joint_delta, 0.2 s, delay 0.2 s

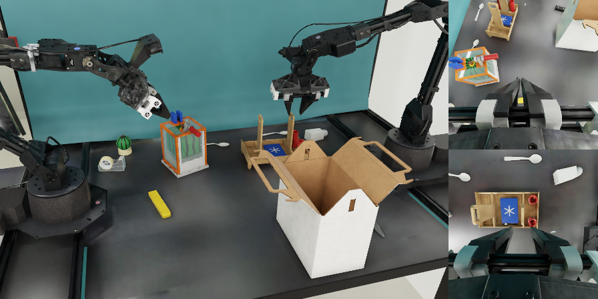R joints -14 -6 26 -21 69 89, 141 -172 171, 34 -3 -94, -9 -100 0, 29. L joints 0 -47 51 9 42 -13, 22 204 253, 11 -70 -71, -99 -15 0, 0. Camera -811 277 627, 84 -21 -49, -24 -97 0

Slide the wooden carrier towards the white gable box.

R494505497500501492499
